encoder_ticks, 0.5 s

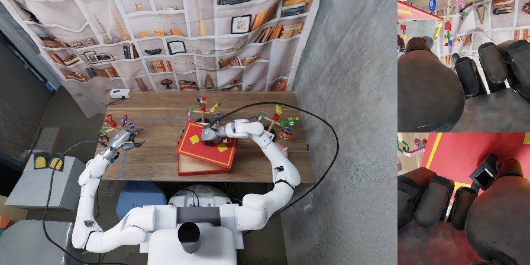R joints -16 -51 -32 -114 -25 50 56, 453 -66 255, 25 -6 -97, -35 -94 -3, 35, tips -39 -142 234, -38 -187 234, -9 -140 134, 11 -142 126, 27 -153 114. L joints 88 56 -29 -101 -6 -41 -14, 449 299 329, 26 -77 -58, 92 2 39, 40, tips -42 145 229, -42 194 229, -13 148 138, 9 151 137, 24 157 120. Camera -110 -33 1416, 47 2 -88, 0 -100 -2
1871,1467,1686,752,1768,2612,2682,35,-39,-142,234,-38,-187,234,-9,-140,134,11,-142,126,27,-153,114,3048,2683,1713,901,1985,1578,1894,40,-42,145,229,-42,194,229,-13,148,138,9,151,137,24,157,120

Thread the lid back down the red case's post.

1934,1656,1611,1034,1533,2945,2482,0,-39,-142,234,-38,-188,234,-9,-140,134,11,-142,126,27,-153,114,3048,2683,1713,901,1985,1578,1894,38,-42,145,229,-42,195,229,-13,148,138,9,151,137,24,157,120
